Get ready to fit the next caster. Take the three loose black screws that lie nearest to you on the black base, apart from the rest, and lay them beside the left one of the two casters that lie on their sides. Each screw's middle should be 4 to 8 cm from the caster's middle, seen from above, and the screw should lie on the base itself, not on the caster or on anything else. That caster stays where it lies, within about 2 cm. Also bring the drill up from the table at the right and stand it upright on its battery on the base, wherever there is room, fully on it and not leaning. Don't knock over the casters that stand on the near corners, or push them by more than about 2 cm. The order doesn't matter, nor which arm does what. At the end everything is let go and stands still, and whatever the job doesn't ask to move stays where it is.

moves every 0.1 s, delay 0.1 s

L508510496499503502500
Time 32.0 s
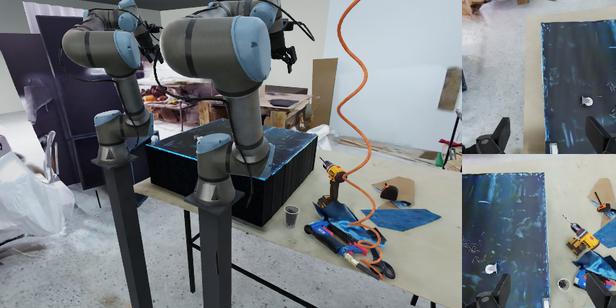C522 R549523532528588539583499444087 L397520635528586542582502443088

L515519491498507503500
L529537484497512506500
L535546480496516507500
L543554477496518509500
L543554477495518509500
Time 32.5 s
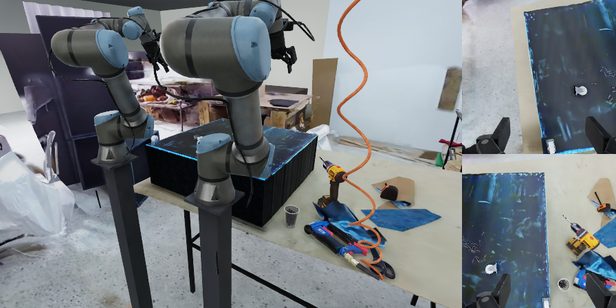C522 R549523532528588539583499444087 L408533629527590535572505431088

L544555476496518509460
L543556476495519509460
L543555476495519509460
L543555476495519509466
L543555476496518509482
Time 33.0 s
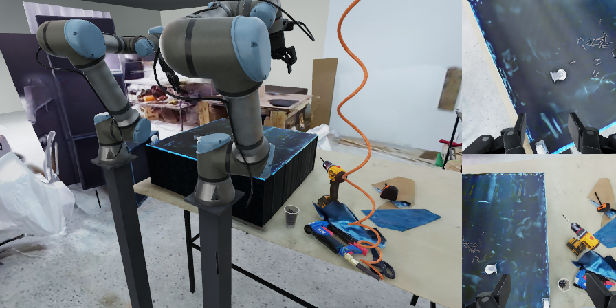C522 R549523532528588539583499444087 L425555620523595522550508414054

L543556476496519509489
L543556476495519509500
L542555476495519509500
L542555476495518509500
L543555476496518509500
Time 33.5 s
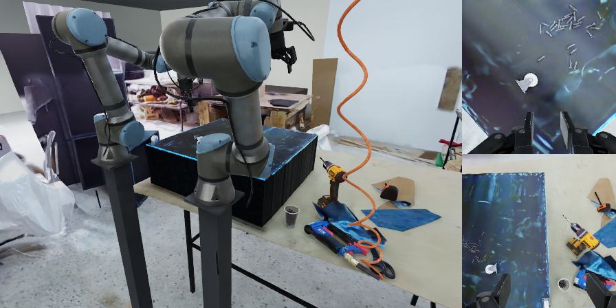C522 R549523532528588539583499444087 L445580609514599510522506403036

L542556477496519509500
L539557478496520510500
L530554483496515507500
L522551488497509505500
L511542494499503501500
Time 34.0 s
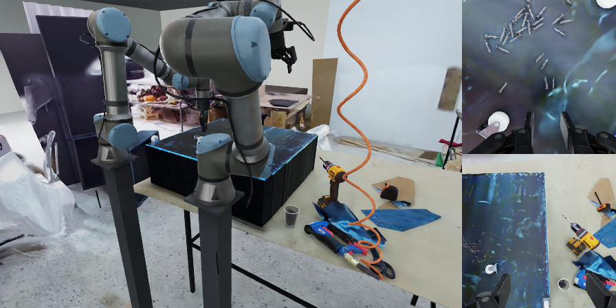C522 R549523532528588539583499444087 L463607599501600501492501400036

L506535496
L501519498
L501509499
L500501499
hold
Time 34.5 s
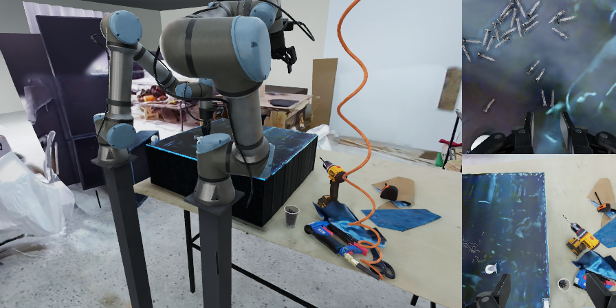C522 R549523532528588539583499444087 L466617598501600500490500400036

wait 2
L505512498500501501500
L510524496500502501500
L509525497
L504517499
L500509500
L499507500
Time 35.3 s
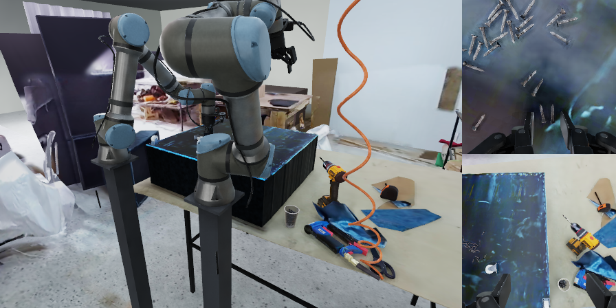C522 R549523532528588539583499444087 L468624597500600500488500401036

L499505500
L499504500
L499503500
hold
hold
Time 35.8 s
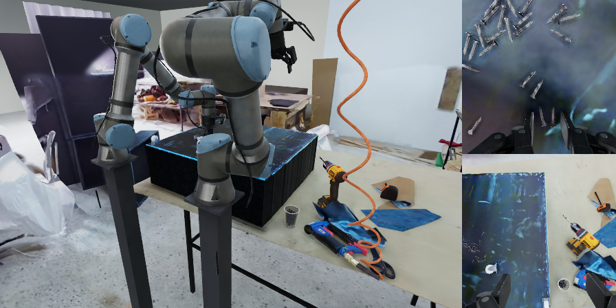C522 R549523532528588539583499444087 L468627597500600500489500401036

hold
L500500500500500500464
L500499500500500500464
L500499500500500500465
L499498498500500500481
L499499499500500500488
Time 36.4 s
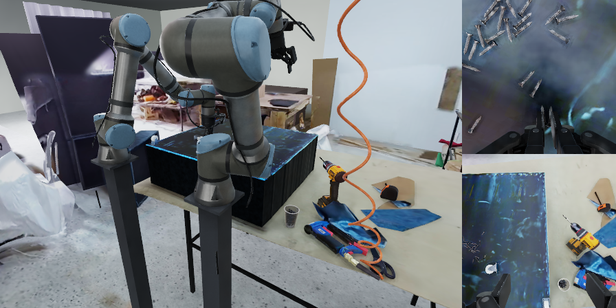C522 R549523532528588539583499444087 L468626596500600500488500401012

L499497498500500500488
L500494499500500500488
L501490499
L500483502
L499479504
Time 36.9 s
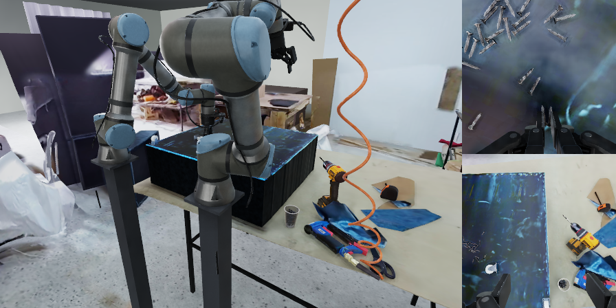C522 R549523532528588539583499444087 L467624596499600500489500401012

L499484503
L500492502
hold
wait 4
L498499509500501499490
L494500519500503500490
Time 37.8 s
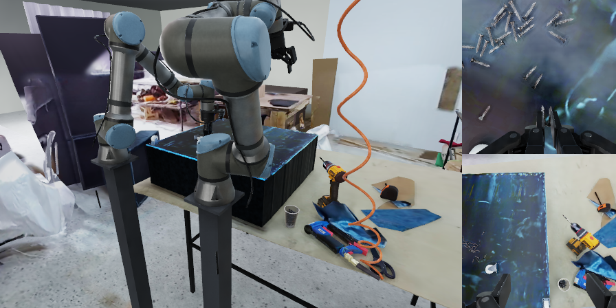C522 R549523532528588539583499444087 L467620597500600500488500401012

L490501533500506500490
L487503540500507500490
L488509536500506500490
L491514527500504500490
L496516512
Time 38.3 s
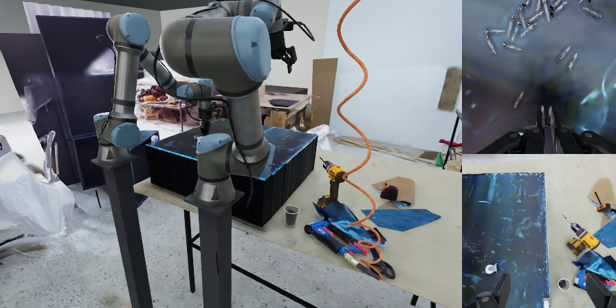C522 R549523532528588539583499444087 L463621611500600500480500402012

L498514506
L499509500
L499506499
L499502499500500500514
L500502499500500500511
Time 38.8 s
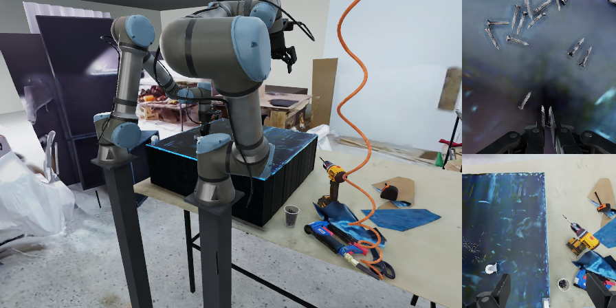C522 R549523532528588539583499444087 L462625614500600500479500402012

L500501499500500500511
hold
hold
hold
hold
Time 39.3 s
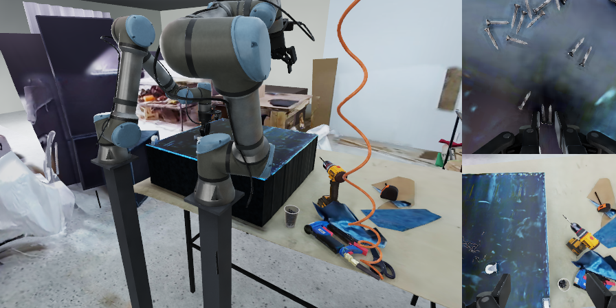C522 R549523532528588539583499444087 L462625613500600500479500402022

L502489497
L505477495
L519476480500502500500
L531485467
L533496464500503500500
L525499473
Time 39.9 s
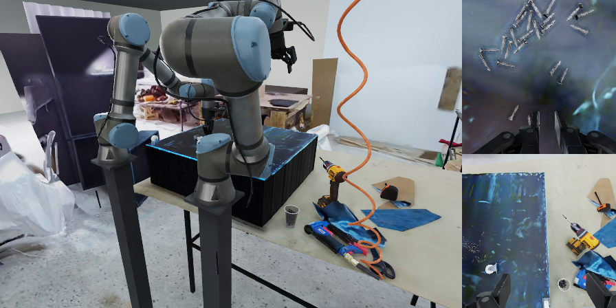C522 R549523532528588539583499444087 L469619605500600500477500403022

L512500487
L505499494
hold
hold
L502508500
L504517500500499500500
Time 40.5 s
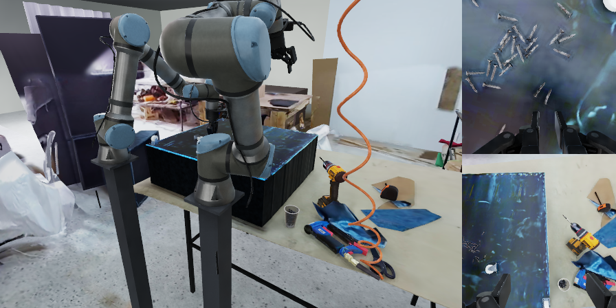C522 R549523532528588539583499444087 L474619600500600500476500403022

L504520499
L501516499
L500509499
L500507500
L500503500
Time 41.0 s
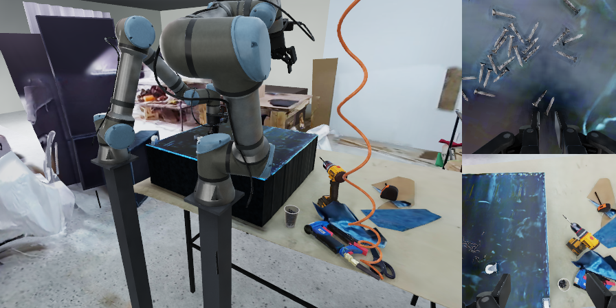C522 R549523532528588539583499444087 L475625600500600500477500403022

L500503500
L500501500500500500478
L500501500500500500478
L500500500500500500479
L500500500500500500495
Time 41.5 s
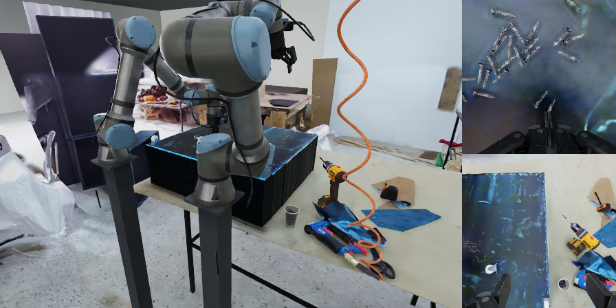C522 R549523532528588539583499444087 L475626600500600500477500403005

L500496500
L500492500
L498484501
L498479503
L498484503
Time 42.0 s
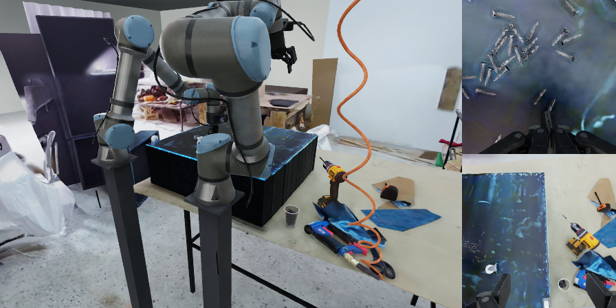C522 R549523532528588539583499444087 L474624600500600500477500403004

L500492502
hold
hold
L487499505500491500496
L473499508500483500496
L454500514500471500496
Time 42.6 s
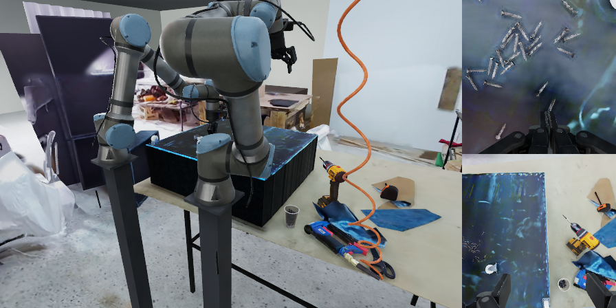C522 R549523532528588539583499444087 L472620601500600500483500402004

L445500515500467500496
L448505515500468500496
L458510512500473499496
L478515507500485499496
L490515503500494500496
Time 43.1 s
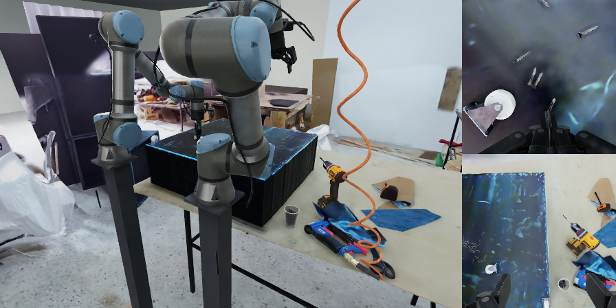C522 R549523532528588539583499444087 L451622607500600500527500404004

L500511500
L499507499
L499502499500500500514
L499501499500500500512
L500500499500500500512
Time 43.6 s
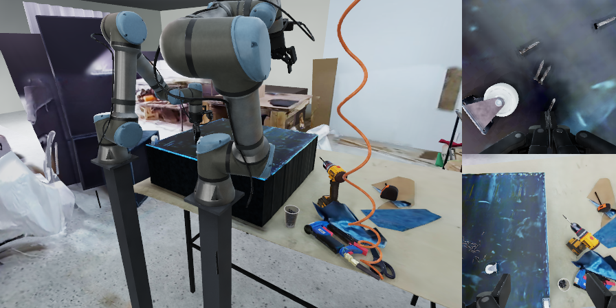C522 R549523532528588539583499444087 L450625608500600500529500404004

hold
hold
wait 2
R510511500498497500500 L500487500
R520521501496495501500 L500474500
R537540501493490502500 L501453501
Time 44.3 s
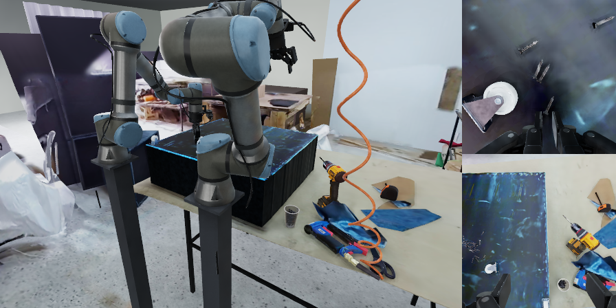C522 R551525532527588539584499445087 L449623607500600500529500404016

R545550502491488503500 L501444501
R552559501490486503500 L501437501
R552559502490486503500 L500438500
R553559502490486502500 L500450500
R554559502490486502500 L500462500
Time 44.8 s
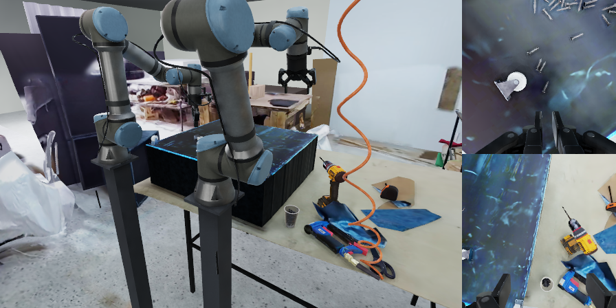C522 R572547533516594531593496463087 L449598607500600500529500404016

R554557502490486502500 L501482501
R554557502490486503500 L501491501
R553557502490486503500
R554558502490486503500
R554558502490485502500
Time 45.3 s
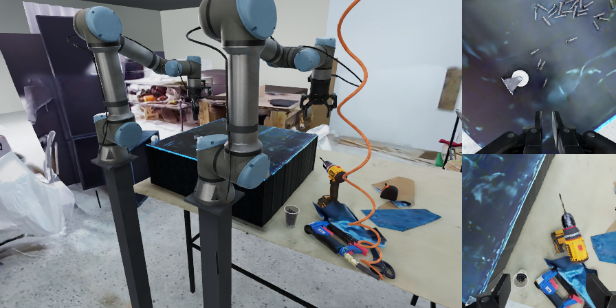C522 R593571534508598519598496483087 L450591608500600500529500404016

R555558502490485502500
R552559501490485502500
R550561501489486503500
R538559501492489502500
R528556501495493502500
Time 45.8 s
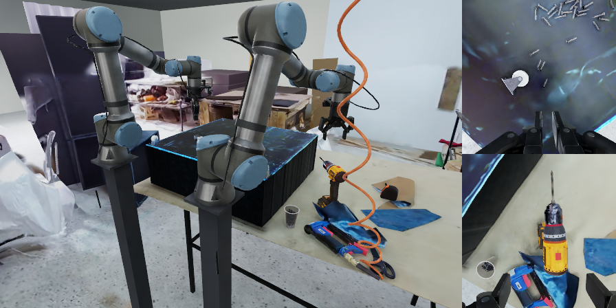C522 R619600535501600503600499509087 L450591608500600500529500404016

R514546499498497501500
R508538499
R503521499
R501510499
hold
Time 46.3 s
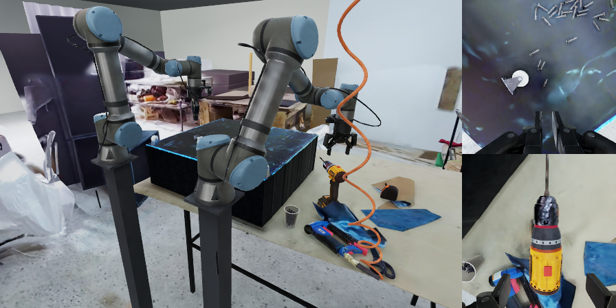C522 R624617535500600500599500513087 L450591608500600500529500404016

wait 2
R501512498
R501523498
R501535497
R501538498500501500500
R500538498
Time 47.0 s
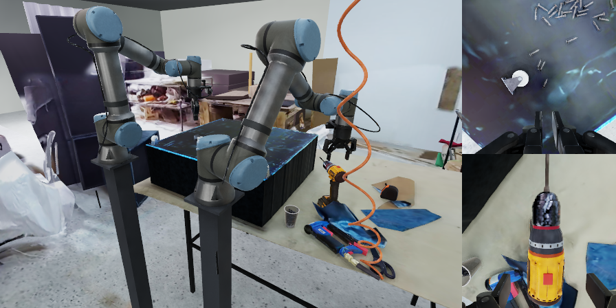C522 R625625535500600500599500513087 L450591608500600500529500404016

R500536499
R499531499
R500527500
R500516499500500500460
R500508499500500500460
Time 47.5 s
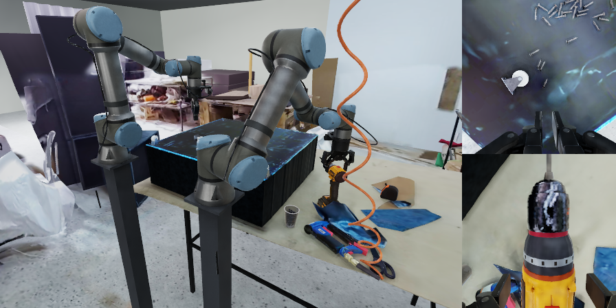C522 R625639535500600500599500512087 L450591608500600500529500404016

R500501499500500500460
R500501500500500500460
R500500500500500500460
R500500500500500500460
R500500500500500500460
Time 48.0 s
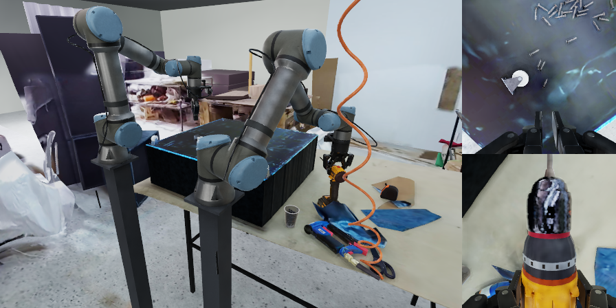C522 R625640534500600500599500512062 L450591608500600500529500404016

hold
R500489500
R500478500
R500457500
R503442503
R502431502
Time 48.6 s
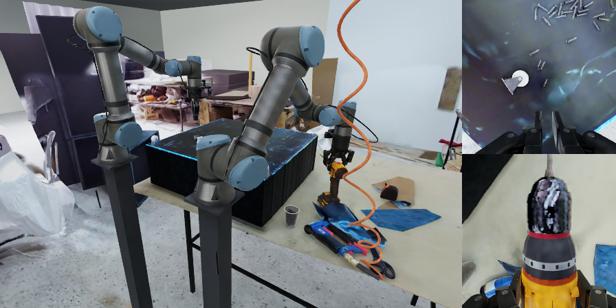C522 R624632534499600499599501512062 L450591608500600500529500404016

R503427502
R502424502
R502423503
R497424505
R493425508
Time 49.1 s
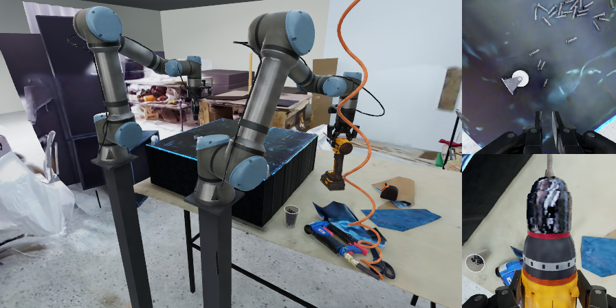C522 R624601534499600499599501512062 L450591608500600500529500404016

R483429514
R476432519
R464442527
R457450532
R448466537
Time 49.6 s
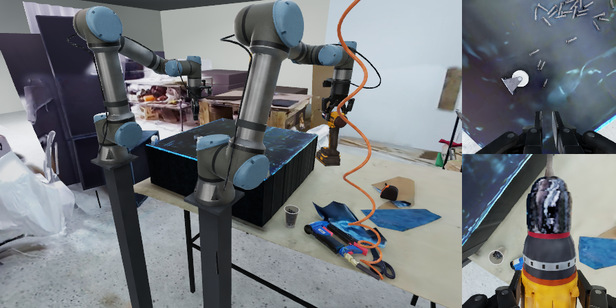C522 R614574541499600499599501512062 L450591608500600500529500404016

R445474539
R442486541
R441491541
R441495540
R441495541
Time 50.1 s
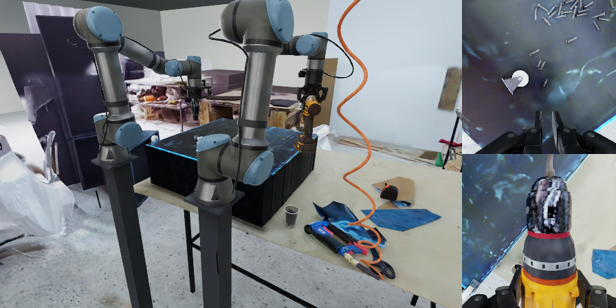C522 R589566558499600499599501512062 L450591608500600500529500404016

R441496541
R441496541
R444499539
R446501537
R458511529
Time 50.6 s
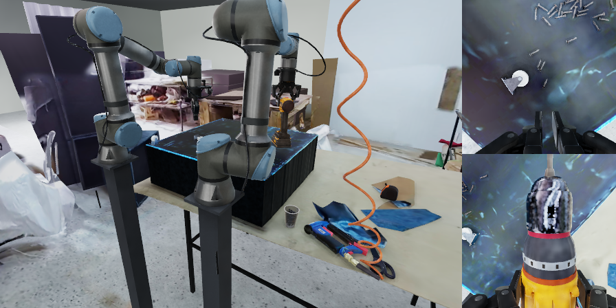C522 R563566576500600499599501512062 L450591608500600500529500404016

R469520522
R485525511
R491523506
R498512502
R499504502
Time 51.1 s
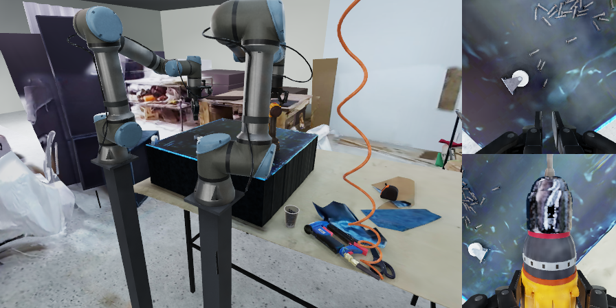C522 R553575583500600499599500512062 L450591608500600500529500404016

R500498502
R499497502
R499497502
R500497502
R500498501
hold
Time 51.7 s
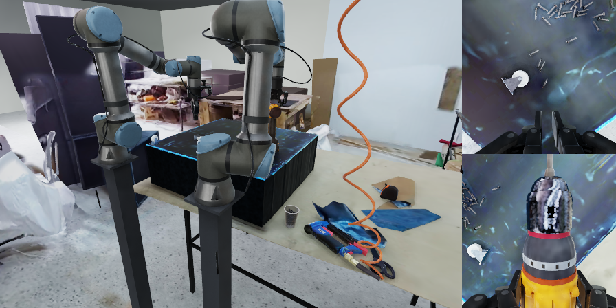C522 R553576583500600499599500512062 L450591608500600500529500404016

hold
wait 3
R500502499
R500504500
R500505500
R500505500
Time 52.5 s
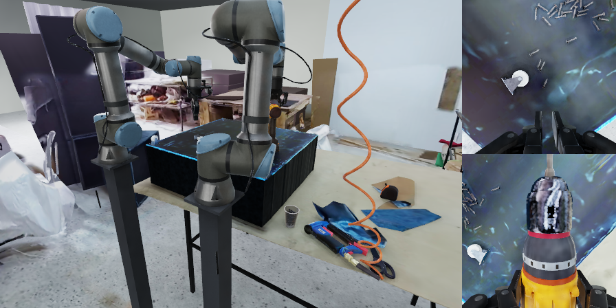C522 R553576583500600500599500512062 L450591608500600500529500404016

R500505500
R500504500
R500503501500500500525
R500503500500500500525
R500502500500500500525
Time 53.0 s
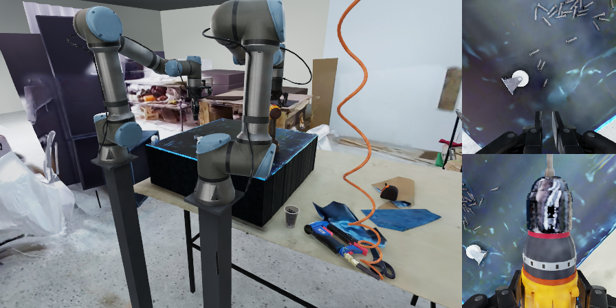C522 R553577583500600500599500512062 L450591608500600500529500404016

R500502499499500500521
R500502499499500500507
hold
hold
hold
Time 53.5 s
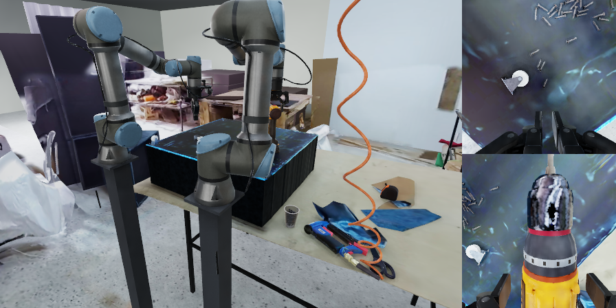C522 R553578583500600500599500512087 L450591608500600500529500404016

R500488501
R500475501
R500455500
R500445499
R500438500
R500439500
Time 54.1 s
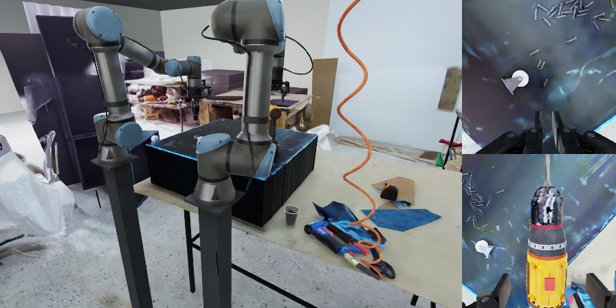C522 R553563583500600499599500512087 L450591608500600500529500404016

R500451500
R500463499
R500481499
R500490499
R500498499
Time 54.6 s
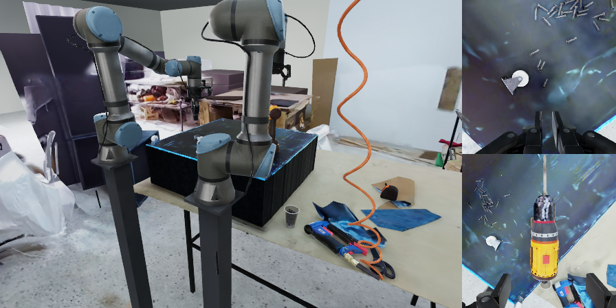C522 R553546583500600500599500512087 L450591608500600500529500404016

hold
hold
hold
hold
hold
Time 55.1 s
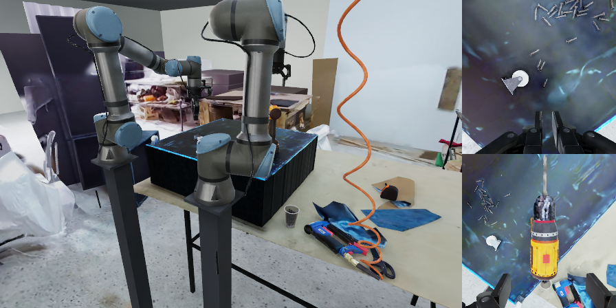C522 R553545583500600500599500512087 L450591608500600500529500404016

hold
hold
hold
hold
hold
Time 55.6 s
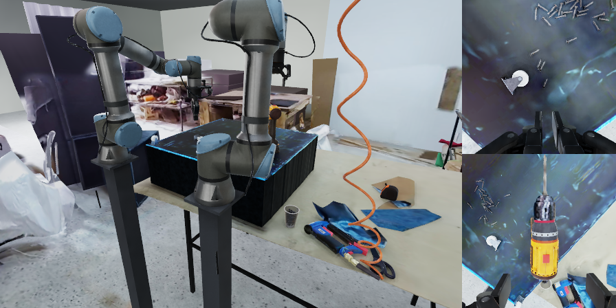C522 R553545583500600500599500512087 L450591608500600500529500404016

hold
hold
hold
hold
hold
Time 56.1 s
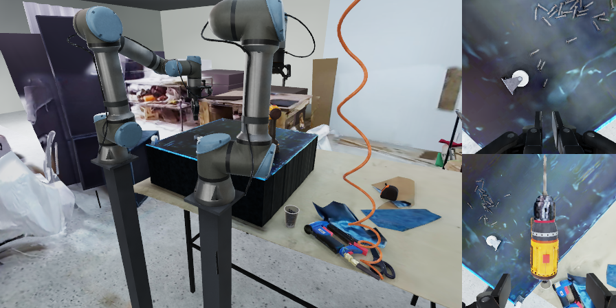C522 R553545583500600500599500512087 L450591608500600500529500404016

done
